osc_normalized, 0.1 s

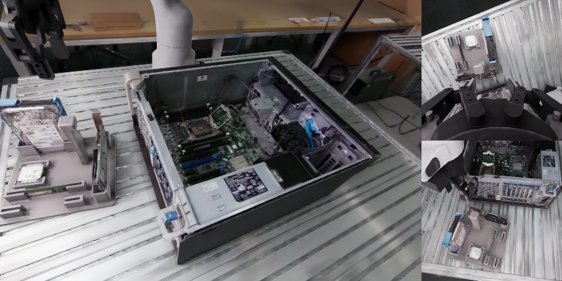R 367 -110 256, -1 0 -100, -97 -26 1, 61. Camera 669 199 492, -66 -1 -75, -19 97 15

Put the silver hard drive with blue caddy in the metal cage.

[0.024, -0.062, -0.049, 0.002, -0.002, 0.040, -0.26]
